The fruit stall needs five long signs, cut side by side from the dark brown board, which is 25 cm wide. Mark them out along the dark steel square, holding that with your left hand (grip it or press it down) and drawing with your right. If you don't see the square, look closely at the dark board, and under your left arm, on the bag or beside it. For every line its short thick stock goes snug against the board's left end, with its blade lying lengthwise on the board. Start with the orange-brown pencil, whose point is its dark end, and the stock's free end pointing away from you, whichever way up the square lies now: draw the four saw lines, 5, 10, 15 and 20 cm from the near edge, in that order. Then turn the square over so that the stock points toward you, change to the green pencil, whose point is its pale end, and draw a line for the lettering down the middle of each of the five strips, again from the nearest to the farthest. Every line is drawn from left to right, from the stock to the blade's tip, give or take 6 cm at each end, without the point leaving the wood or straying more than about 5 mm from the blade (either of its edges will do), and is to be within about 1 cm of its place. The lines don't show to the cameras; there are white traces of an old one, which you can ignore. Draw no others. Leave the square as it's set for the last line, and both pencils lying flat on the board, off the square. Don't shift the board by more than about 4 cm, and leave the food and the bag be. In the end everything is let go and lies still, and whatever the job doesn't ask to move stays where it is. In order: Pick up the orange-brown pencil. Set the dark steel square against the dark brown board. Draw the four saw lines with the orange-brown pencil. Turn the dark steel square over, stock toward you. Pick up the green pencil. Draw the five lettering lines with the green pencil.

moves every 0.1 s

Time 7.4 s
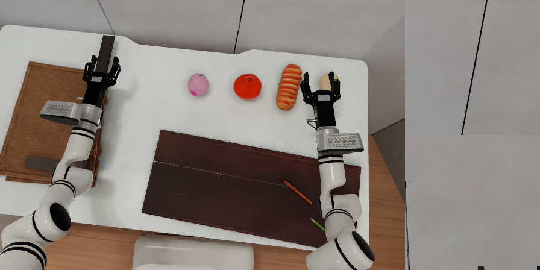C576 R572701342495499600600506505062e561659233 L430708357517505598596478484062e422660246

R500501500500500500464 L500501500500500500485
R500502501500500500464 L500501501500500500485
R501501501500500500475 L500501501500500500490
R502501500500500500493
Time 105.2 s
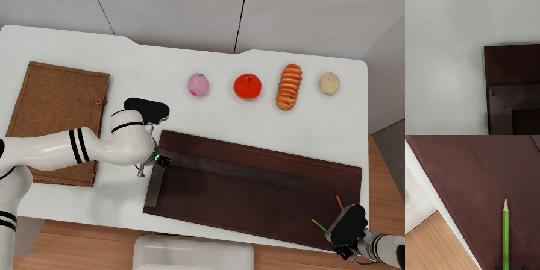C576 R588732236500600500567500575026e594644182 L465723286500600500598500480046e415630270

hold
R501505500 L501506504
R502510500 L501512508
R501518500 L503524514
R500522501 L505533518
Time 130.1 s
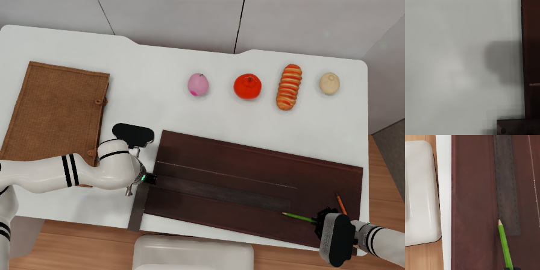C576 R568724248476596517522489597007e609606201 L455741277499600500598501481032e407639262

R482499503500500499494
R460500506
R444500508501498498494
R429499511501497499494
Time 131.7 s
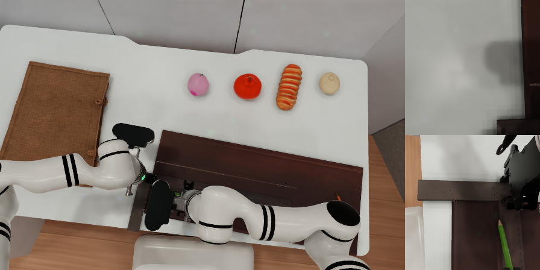C576 R482724265478596517522488597006e554651246 L455741277499600500598501481032e407639262

Re499495505
Re501495505
R502501501
R502501500
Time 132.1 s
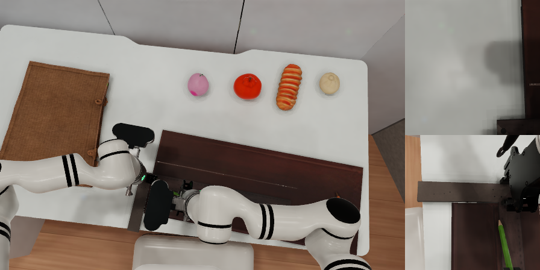C576 R481725265478596517522488597006e553650247 L455741277499600500598501481032e407639262

R501501500
hold
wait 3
R501502499
R501503499
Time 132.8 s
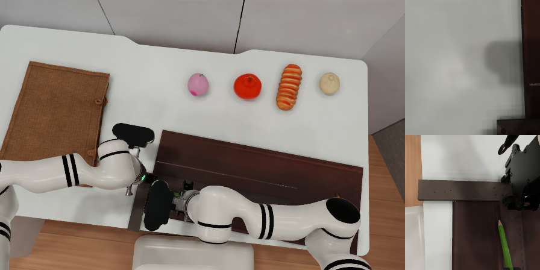C576 R482725265478596517521488597006e554650247 L455741277499600500598501481032e407639262

R500504500
R500504501e501494505
R500504501e501492507
R500501503
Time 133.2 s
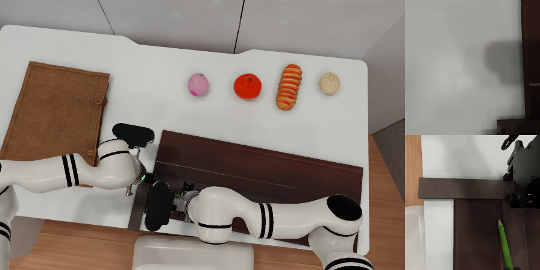C576 R482727265478596517522488597006e554648248 L455741277499600500598501481032e408639262

R499501502
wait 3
R502500500
R504500500
R511500499
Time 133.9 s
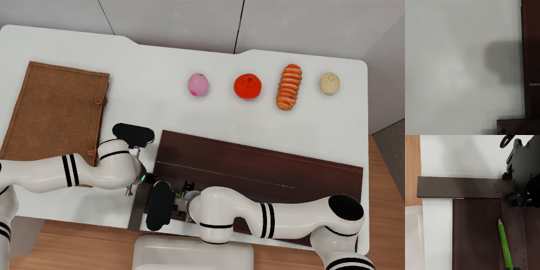C576 R482727265478596517522488597007e555648248 L455741277499600500598501481032e408639262

R517501498
R525501497e525495498
R531500497e530494496
R535500497
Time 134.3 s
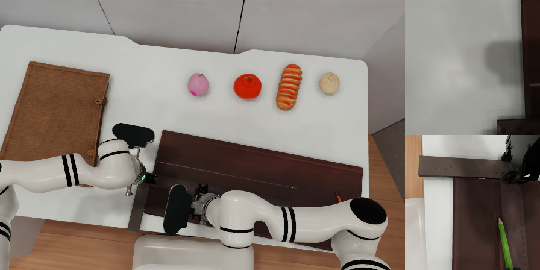C576 R492727263478596517521488597007e565646246 L455741277499600500598501481032e408639262

R536501496
R536501495
R536500496
R536500496
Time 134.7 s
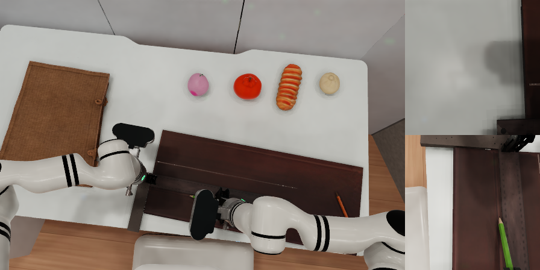C576 R506727260478596517521488597007e578644241 L455741277499600500598501481032e408639262

R537501495
R537501494
R537501495
R537500495e530487473
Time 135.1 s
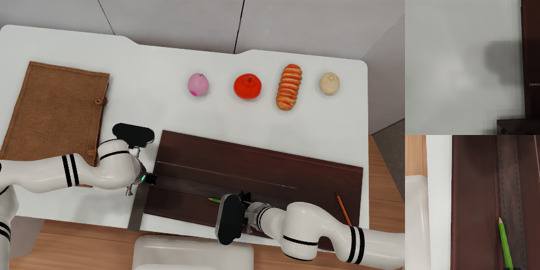C576 R519728258478596517521487597007e590639233 L455741277499600500598501481032e408639262

R537500493e528486472
R537501493
R537501493
R537500494
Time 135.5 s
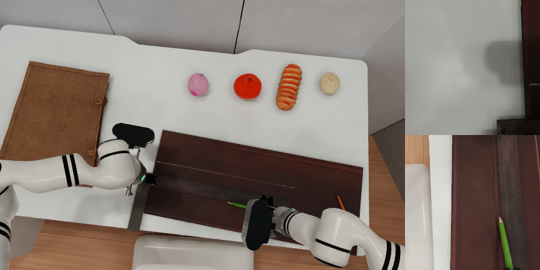C576 R532728255478596517521488597007e600632223 L455741277499600500598501481032e408639262

R537500493
R537501493
R539501493
R538501494
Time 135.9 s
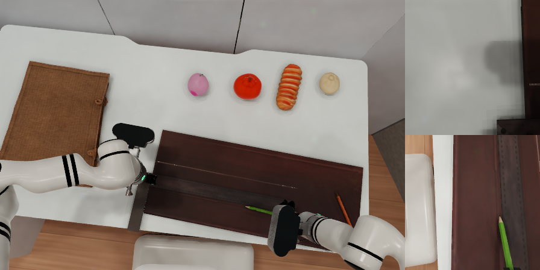C576 R546728253477596517521488597007e606622214 L455741277499600500598501481032e408639262

R538500494
R538500494
R538500495e506477485
R538500495e504479487
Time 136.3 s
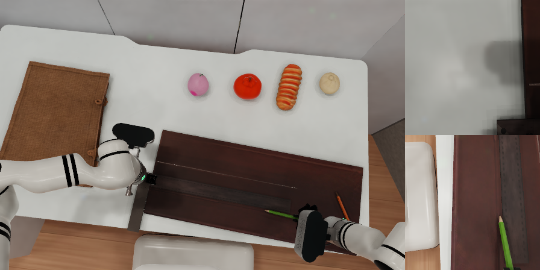C576 R559728250478596517520488597007e608612209 L455741277499600500598501481032e408639262

R537500494
R531497495
R526494499
R514491504 L500499500
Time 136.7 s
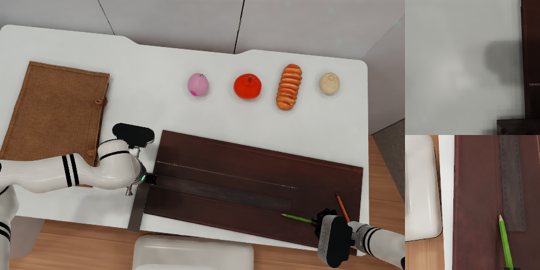C576 R570727248478596516521488597007e609605207 L455741277499600500598501481032e407639262

R508490507 L499497501
R501493515 L499496504
R500496520 L498496508
R498498524500501500494 L500498517
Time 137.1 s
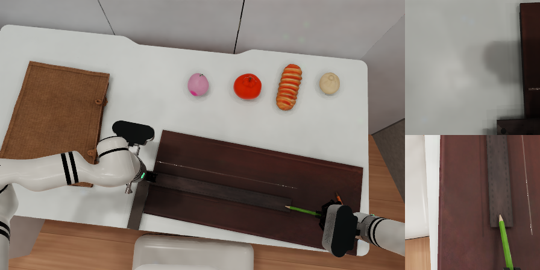C576 R572725253479596517522488597007e609603209 L455741279500600500598500480032e407639263

R497499523 L502499525
R497500517 L505499526
R497500511 L506499522
R498500504 L505501512
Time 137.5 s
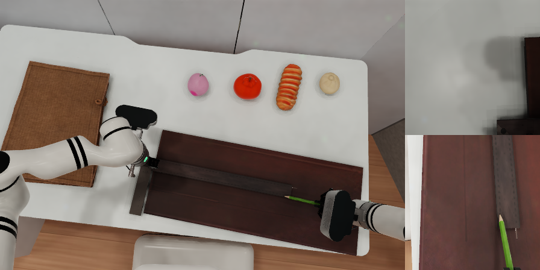C576 R572725259479596517523488597007e608605213 L456741288499600500598501480032e412637265

R498499502 L505502505
L504502499
L503501499
L502500499
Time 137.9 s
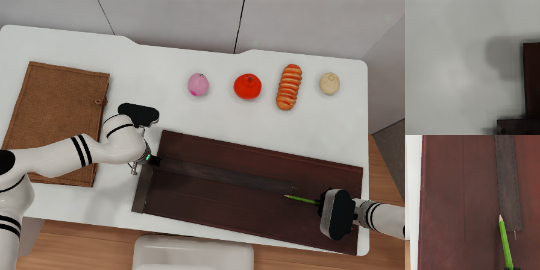C576 R571725260479596517523488597007e608605214 L457741290499600500598501481032e414638266

L502500499
L502500499
L502500499
L502500499
L502500499
L502500499
L502500499
L502500499
L502500499
L502500499
L502500499
L502500499
R491500502 L502500499
R482500503 L502500499
R461500507501499499494 L502500499
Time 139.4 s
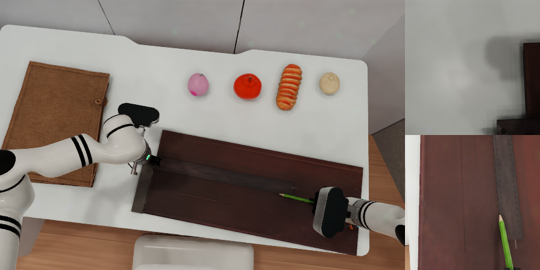C576 R566725261479596517526489596007e607607217 L457741290499600500598501481032e414638266

R446500510500499498494 L502500499
R430499514501495499494 L502500499
R426500514501496499494 L502500499
R421501512501496500494 L502500499
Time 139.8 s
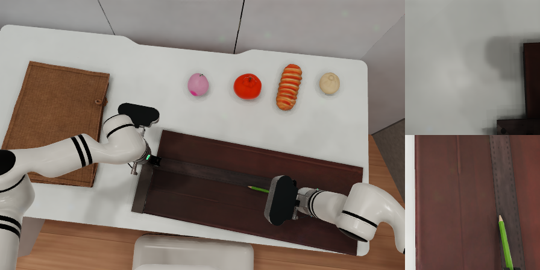C576 R545725266482597517526489596007e602617229 L457741290499600500598501481032e414638266

R420500512501496501494e456546542 L502500499
R420500511500497501494e447542540 L502500499
R421502509 L502500499
R420501509 L502500499
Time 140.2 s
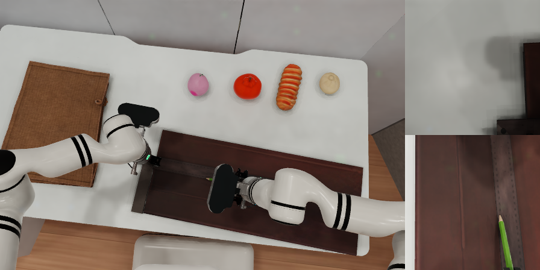C576 R512725273482597516525488596007e580633247 L457741290499600500598501481032e414638266

R421500510501497501494 L502500499
R433501508 L502500499
R444503506 L502500499
R467504503e467509503 L502500499
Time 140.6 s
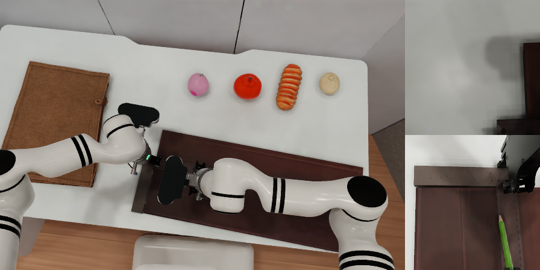C576 R488725277480597517523488596007e559637256 L457741290499600500598501481032e414638266

R483504500e483508499 L502500499
R497504500 L502500499
L502500499
L502500499
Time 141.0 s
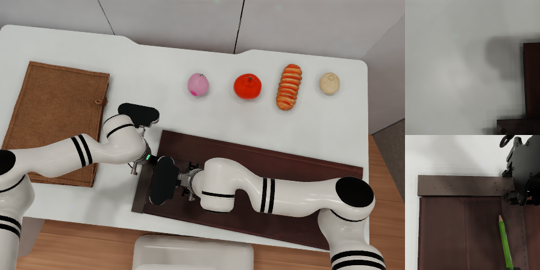C576 R485726277480597516523488597006e555638255 L457741290499600500598501481032e414638266

R501500502 L502500499
L502500499
L502500499
L502500499
L502500499
L502500499
L502500499
L502500499
L502500499
L502500499
R500502500 L502500499
R500503500 L502500499
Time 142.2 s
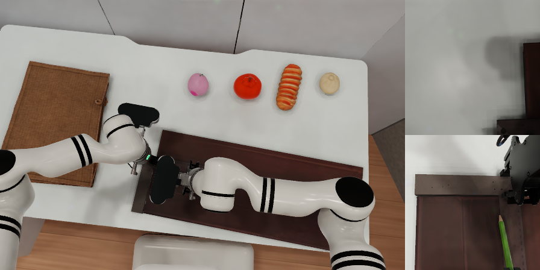C576 R486726277481597517523488596007e555638255 L457741290499600500598501481032e414638266

R500504499 L502500499
R500505499 L502500499
R500505499 L502500499
R499503498 L502500499
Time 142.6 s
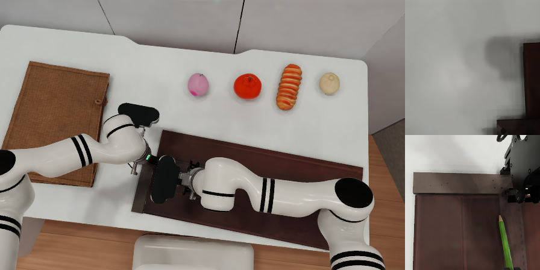C576 R486728278481597517523487596006e555639255 L457741290499600500598501481032e414638266

R499502498 L502500499
R499501498 L502500499
R499501498 L502500499
R499501498 L502500499
R499501498 L502500499
R499501498 L502500499
L502500499
L502500499
L502500499
L502500499
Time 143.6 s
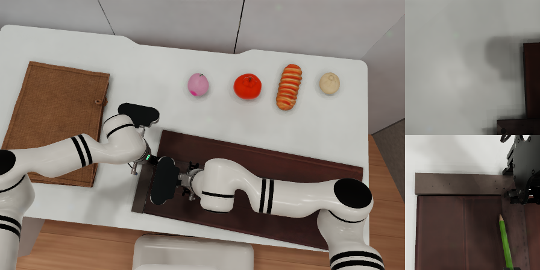C576 R485728277480597517523488597006e555639255 L457741290499600500598501481032e414638266

L502500499
L502500499
L502500499
R503500500 L502500499
R505500500 L502500499
R512501499 L502500499
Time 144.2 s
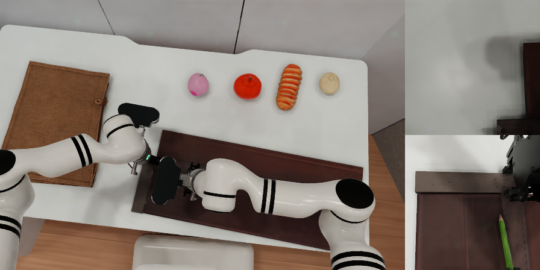C576 R487728277480597517523488597006e557639254 L457741290499600500598501481032e414638266

R517501498 L502500499
R526500498 L502500499
R531500498 L502500499
R535500498 L502500499
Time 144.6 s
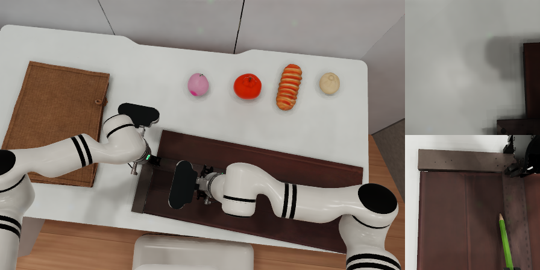C576 R496729274480597516523488597007e566639252 L457741290499600500598501481032e414638266

R535500498 L502500499
R536500498 L502500499
R536501497 L502500499
R536501497 L502500499
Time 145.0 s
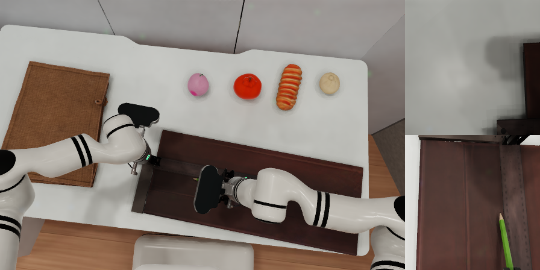C576 R509729272480597516523488597007e578637247 L457741290499600500598501481032e414638266

R537500497 L502500499
R537500497e529495479 L502500499
R537500495e528495477 L502500499
R536501494 L502500499
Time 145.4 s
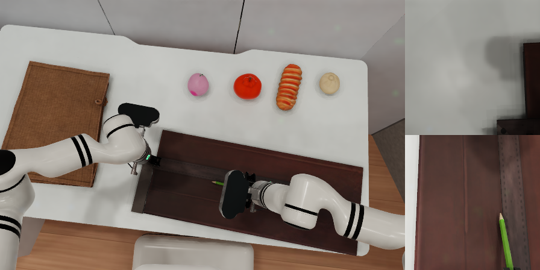C576 R523729270480597517522488597007e589634238 L457741290499600500598501481032e414638266

R536501495 L502500499
R536500496 L502500499
R537500495 L502500499
R537500495 L502500499
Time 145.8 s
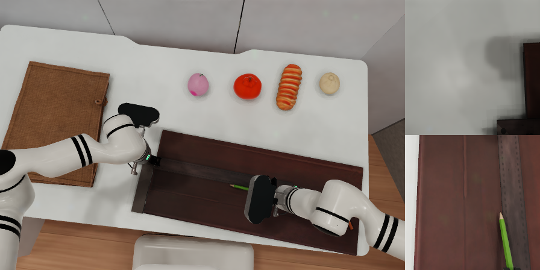C576 R536729267480597517522488597007e598628230 L457741290499600500598501481032e414638266

R537501495 L502500499
R537501495 L502500499
R538501495 L502500499
R538500495 L502500499
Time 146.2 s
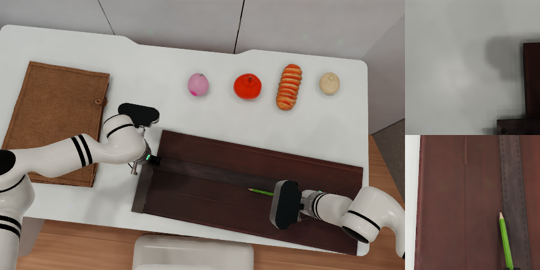C576 R549729265480597517522488597007e604622222 L457741290499600500598501481032e414638266

R538500495e511486479 L502500499
R538500495e509487479 L502500499
R537501494 L502500499
R537501495 L502500499
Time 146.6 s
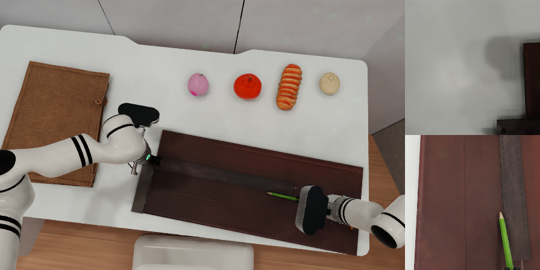C576 R561730262480597517522488597007e607616215 L457741290499600500598501481032e414638266

R537500495 L502500499
R532497496 L502500499
R526495496 L502500499
R515492502 L501499499
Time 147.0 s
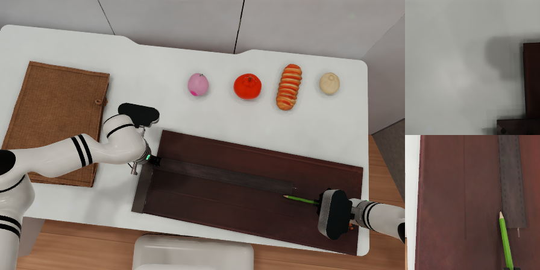C576 R573728260480597517523488597007e608611211 L457741290499600500598501481032e414638266

R509491506 L500497499
R503493515500501499494 L500496503
R502496521 L498496507
R498498525501501500494 L500497517
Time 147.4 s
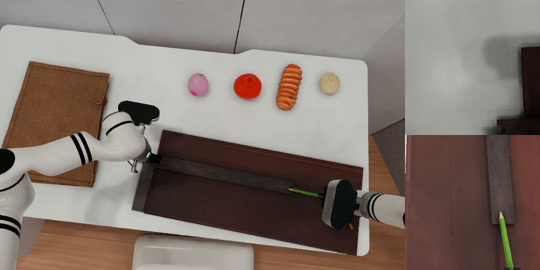C576 R575726266481597517524488596007e608611214 L457741292500600500598500480032e415637267

R497499524 L502499524
R497500517 L506499525
R498499513 L507500522
R499500506 L506501513
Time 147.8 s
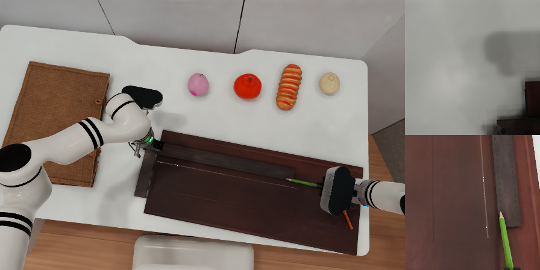C576 R575726271481597517525488596007e607613217 L459741301499600500598501481032e422637268

R499499503 L505502505
L504502499
L502501499
hold
